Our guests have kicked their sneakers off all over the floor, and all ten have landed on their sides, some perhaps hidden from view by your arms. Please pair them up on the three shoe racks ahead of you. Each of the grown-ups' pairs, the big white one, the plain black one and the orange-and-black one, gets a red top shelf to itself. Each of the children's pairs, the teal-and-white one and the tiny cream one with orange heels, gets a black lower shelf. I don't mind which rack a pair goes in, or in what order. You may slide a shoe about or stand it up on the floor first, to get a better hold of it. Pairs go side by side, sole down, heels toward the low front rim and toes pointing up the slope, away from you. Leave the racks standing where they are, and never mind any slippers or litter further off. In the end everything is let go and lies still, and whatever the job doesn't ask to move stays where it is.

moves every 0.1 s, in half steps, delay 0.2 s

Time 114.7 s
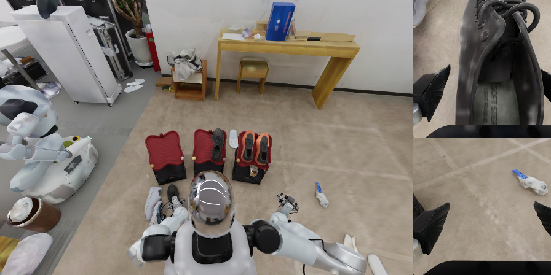C551 R648805370558547567575500434093e636708261 L430876385471577557590501544089e410771277

L500496500502500500460
L500474500502500500460
L500452502500500500460
L502420506
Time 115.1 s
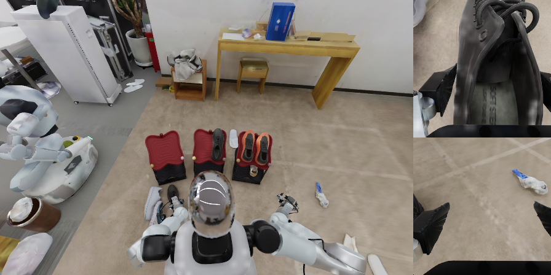C551 R648805370558547567575500434093e636708261 L430876384471577557590501544078e410771277

L503396510e473484474
L505408510e481488475
L504430508
L500462504
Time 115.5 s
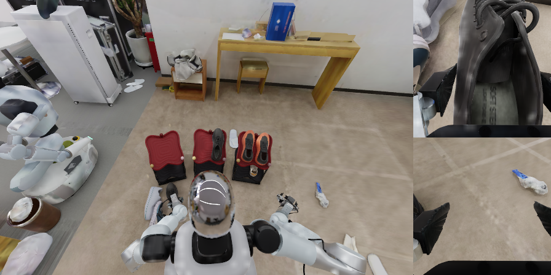C551 R648805370558547567575500434093e636708261 L430862384471578556590502544078e405768274

L500484504
L500496504
L500496502
L500496502
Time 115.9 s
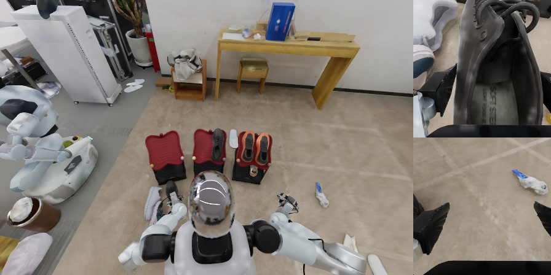C551 R648805370558547567575500434093e636708261 L430855385471577557590501544078e403767272

L500496504
L500498504
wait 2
L501482488504502500490
L503466474506504500490
L511434445508510502490
L520408429512514503490
L536388430516516501490
L548380437516518501490
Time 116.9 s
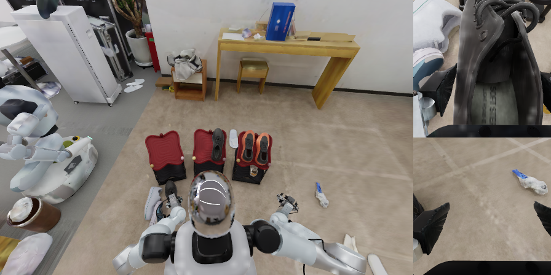C551 R648805370558547567575500434093e636708261 L430845378472573562591500541078e398762266

L562376472516518501490
L572378500516518499490e497490484
L582384537516516499490e522522505
L583392557514514501490
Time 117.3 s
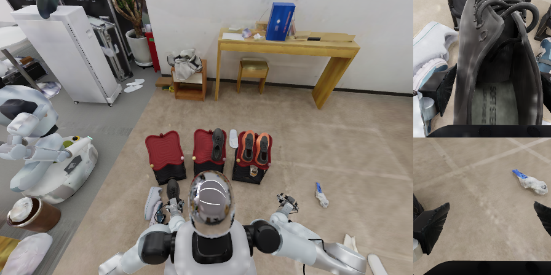C551 R648805370558547567575500434093e636708261 L439822370479565573596499529078e390753258

L586392577516514501490
L585396581516514499490
L587400581516512499490e569560562
L585398581516512501490e574556570
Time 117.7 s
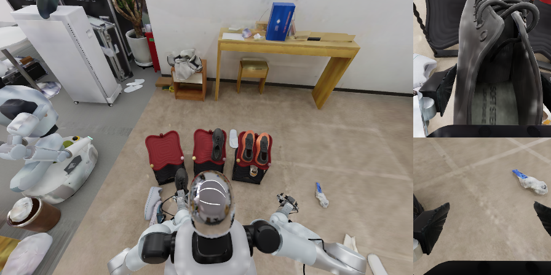C551 R648805370558547567575500434093e636708261 L455801381486558580598498519078e397761264

L585402583514512501490
L581404587514512501490
L576418599514512501490
L568430606514512501490
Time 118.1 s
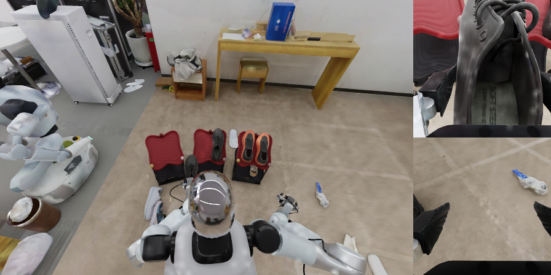C551 R648805370558547567575500434093e636708261 L472781398493550587599497510078e410771280

L553460621512510501490e517482621
L540484635510508503490e501468622
L518512643508506504490
L508530643504504502490
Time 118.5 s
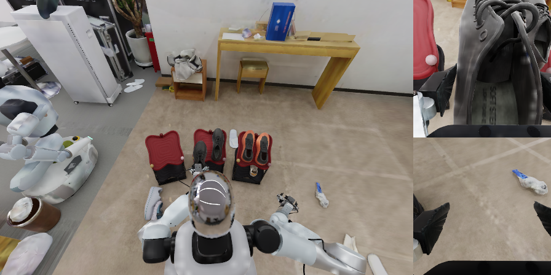C551 R648805370558547567575500434093e636708261 L485769421500542591600496502078e419772301

L496542634502502504490
L495540630e512462577
L494536610502500502490e510464569
L497530592
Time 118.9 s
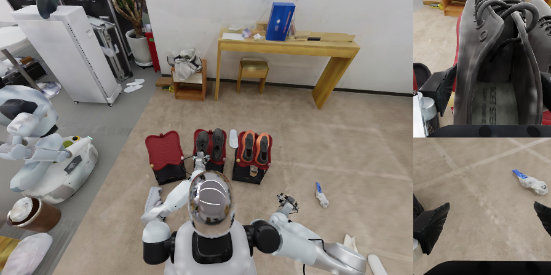C551 R648805370558547567575500434093e636708261 L488775448503539592600497498078e421766319

L498528566
L499526550
L500526532
L501528518
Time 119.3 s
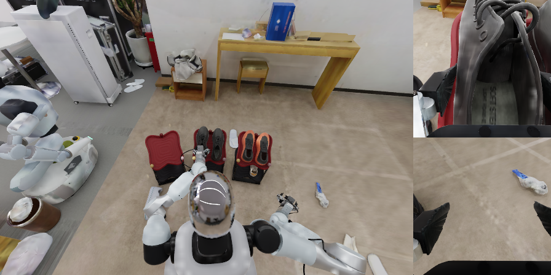C551 R648805370558547567575500434093e636708261 L487780465503538592600498498078e424761329

L502522508e495490510
L502514502e491488510
L500502502502500502516
L500500502500500500516
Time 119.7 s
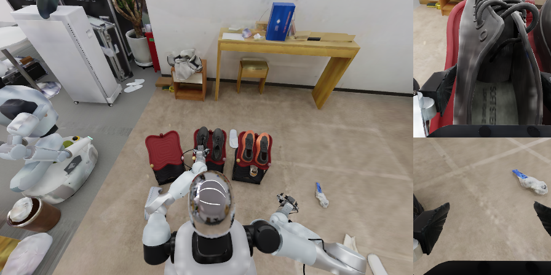C551 R648805370558547567575500434093e636708261 L488785468503538592600498498078e425759331

L500500502500500500514
L500506498500500500506
L502508498
L502508498
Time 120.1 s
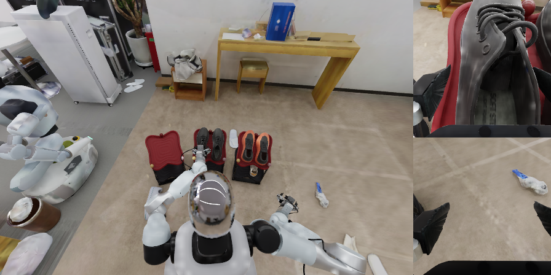C551 R648805370558547567575500434093e636708261 L487784469503537593600498498092e425759332

L502508498
L502506498
L502504498
hold
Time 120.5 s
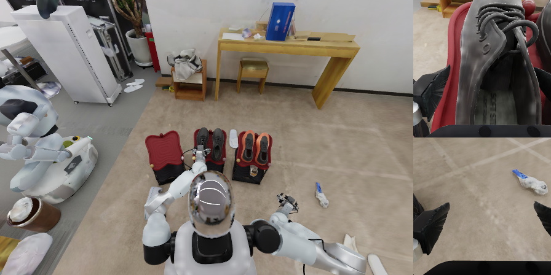C551 R648805370558547567575500434093e636708261 L487785469503537593600498498093e425759332

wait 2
L499496488
L499492476
L499484452
L498478436
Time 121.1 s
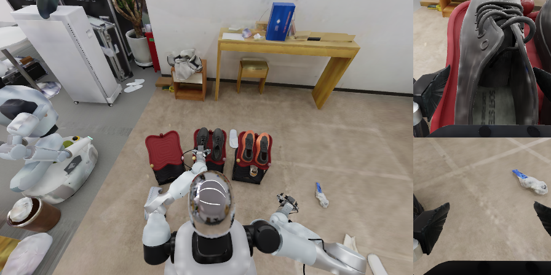C551 R648805370558547567575500434093e636708261 L487785467503537593600498498093e424759330

L501472420
L501468412498502500500
L506486402492502500500
L504502400488502499500
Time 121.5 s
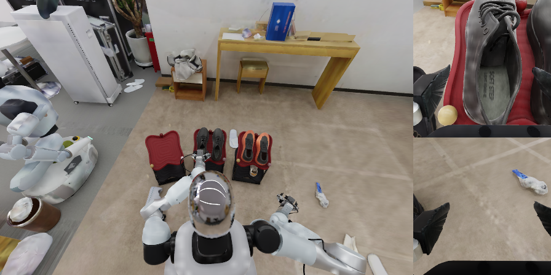C551 R648805370558547567575500434093e636708261 L487781453502538592600499498093e419762324

L507556412478504501500
L504594430468502502500
L497626446464500506500
L494636458464500506500e502498504
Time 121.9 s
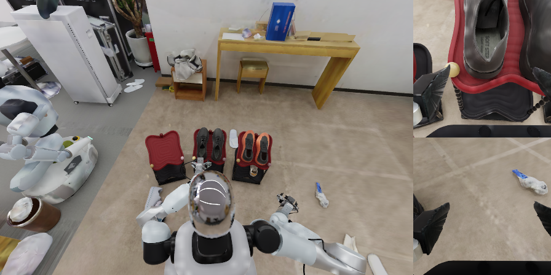C551 R648805370558547567575500434093e636708261 L488788435503550587600499496093e415765316

L485646455462500506500e496494508
L477638453465498508500
L469636446467496508500
L470640436466496506500
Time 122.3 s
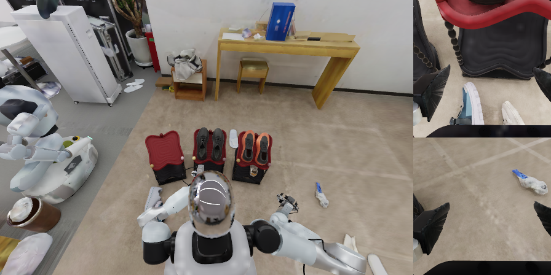C551 R648805370558547567575500434093e636708261 L487815424502571570600502496093e416766315

L464632436470496506500e492494502
L463622440472496506500e489490509
L466588458480498507500
L475558475488496503500
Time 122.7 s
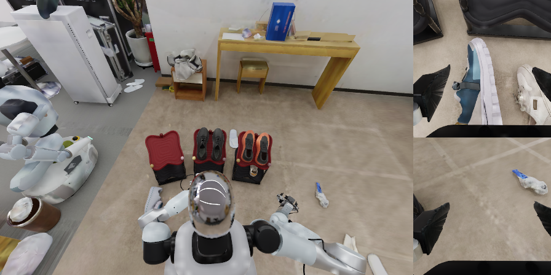C551 R648805370558547567575500434093e636708261 L481842411497585552600504498093e417767313

L489526487
L496510494e493492510
Le493490512
L496496506
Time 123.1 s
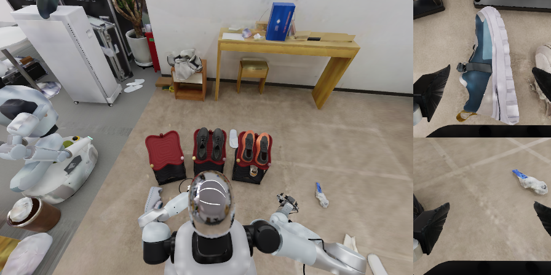C551 R648805370558547567575500434093e636708261 L478853406495589545600506499093e416766313

L496498504
L496498502
L496498502
hold
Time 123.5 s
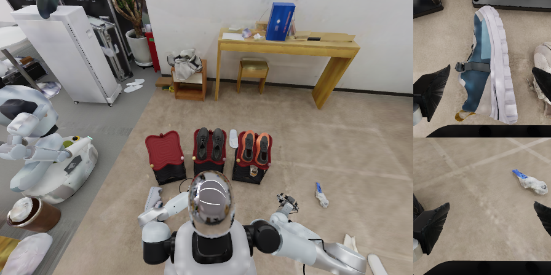C551 R648805370558547567575500434093e636708261 L478853406495589545600506499093e416765315

hold
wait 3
L502516508
L501530516
L499546524
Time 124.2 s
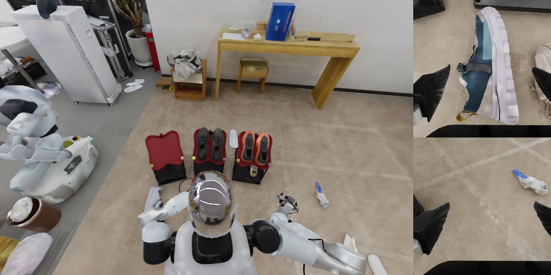C551 R648805370558547567575500434093e636708261 L477853407495589545600506499093e416765315

L498556530500498502500e526494534
L495552526e524492535
L493542520
L493540516
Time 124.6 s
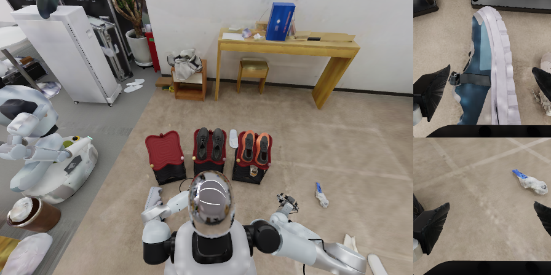C551 R648805370558547567575500434093e636708261 L478861412495589546600506500093e420765319

L495538518
L495536518
L493536518
L495536516
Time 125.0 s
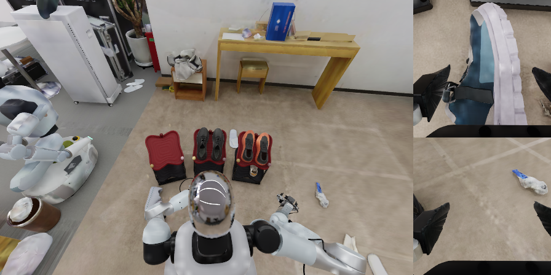C551 R648805370558547567575500434093e636708261 L477869415494589545600506500093e424765323

L495538516e527494524
L495536518e529492524
L493536520
L493530514
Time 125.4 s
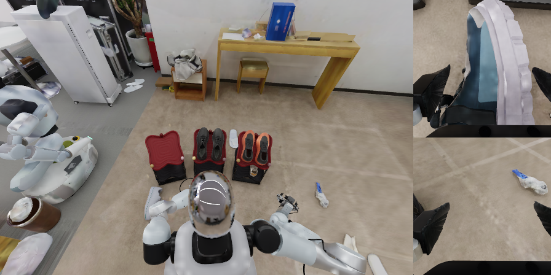C551 R648805370558547567575500434093e636708261 L477876419495589545600506500093e429764326

L493524510
L496512506500500502460
L498502502500500502460
L500498500500500500460
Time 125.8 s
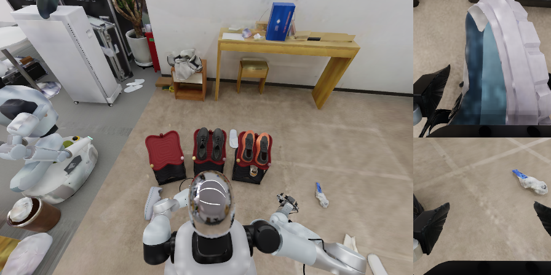C551 R648805370558547567575500434093e636708261 L476881421494589545600507500089e434764328

L502500500500500500460
L502500500500500500460
L502500500500500500460
L492492498
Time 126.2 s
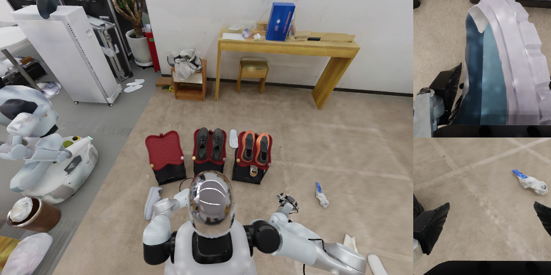C551 R648805370558547567575500434093e636708261 L476881422493589545600507500068e434764329

L484486493
L478464493
L482444493e440484495
L496442500e450482499
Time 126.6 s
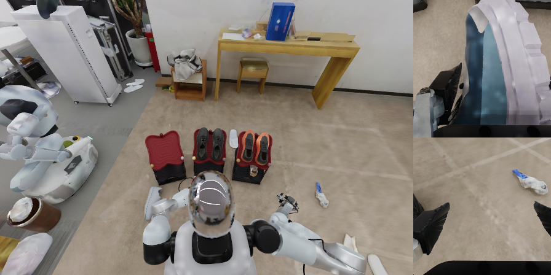C551 R648805370558547567575500434093e636708261 L473879421493589545600508500068e430763328

L504450504
L506474500
L504490502
L500496502
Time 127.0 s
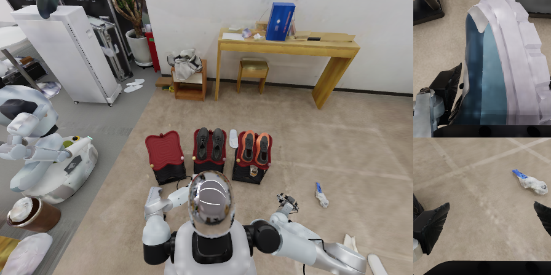C551 R648805370558547567575500434093e636708261 L471870420493589545600508500068e422761327

hold
hold
hold
hold
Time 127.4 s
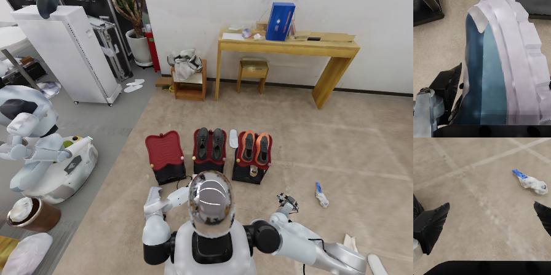C551 R648805370558547567575500434093e636708261 L471869420493589545600507500068e421761327

L488498499502504508490
L476500495501510516490
L457500487502520534490
L439500484503526546490
L433500480505532552490
L427500478505532556490
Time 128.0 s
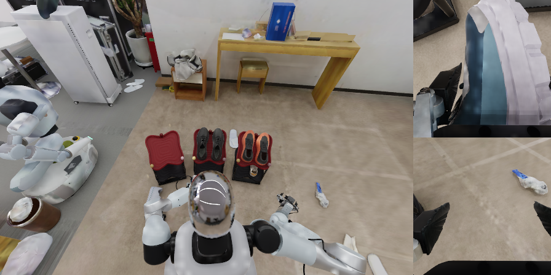C551 R648805370558547567575500434093e636708261 L464868419482586548596525491068e421760328

L425500478503532558490e497488514
L427500480503532558490e499488516
L427500484505534556490
L429508480503532554490
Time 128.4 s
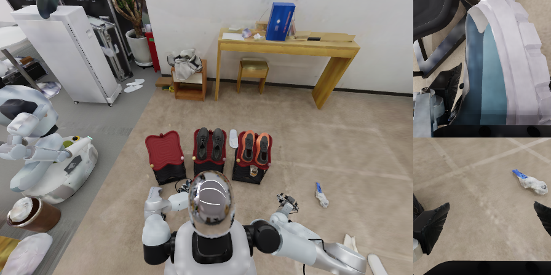C551 R648805370558547567575500434093e636708261 L448868415462573556575560473068e420759329

L443520481502522542490
L459530484500516530490
L480534493501508516490e534508506
L488536495500504506490e536508508
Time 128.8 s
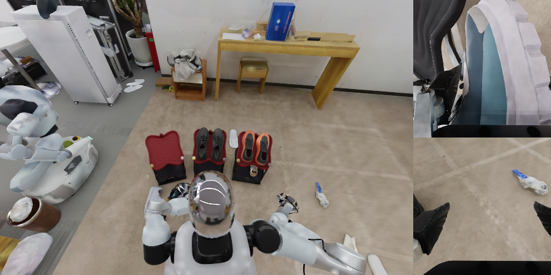C551 R648805370558547567575500434093e636708261 L436869412451557566545581463068e422759330

L498524502
L494514504
L496506502500500502526
L498500500500500502526
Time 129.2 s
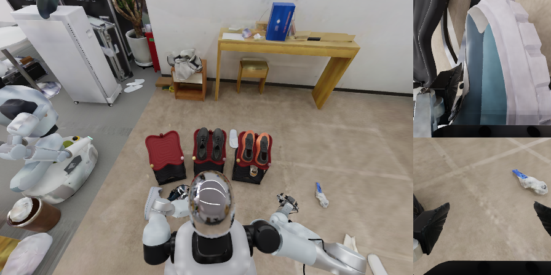C551 R648805370558547567575500434093e636708261 L434875412451555567540583461068e427761330

L496492502500500500523
L494488504500500500510
L494492504
Le501494510
